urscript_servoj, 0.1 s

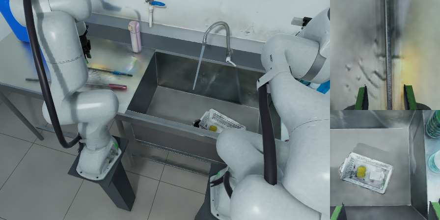R joints -3 -62 -8 -159 -4 126 -7, 355 -362 742, 50 0 -87, 2 -100 1, 88. L joints 26 18 7 -124 -5 141 -56, 468 613 434, -1 -2 -100, 100 6 -1, 41. Camera -363 -107 1313, 56 16 -81, 28 -96 0
servoj([-0.0472, -1.0908, -0.1347, -2.7832, -0.0680, 2.2043, -0.1233]) # right
rq_move(0) # right
servoj([0.4570, 0.3169, 0.1308, -2.1701, -0.0899, 2.4642, -0.9728]) # left
rq_move(135) # left

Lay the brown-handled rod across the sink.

servoj([0.4606, 0.4043, 0.1200, -2.1741, -0.1122, 2.5649, -0.9542]) # left
rq_move(134) # left
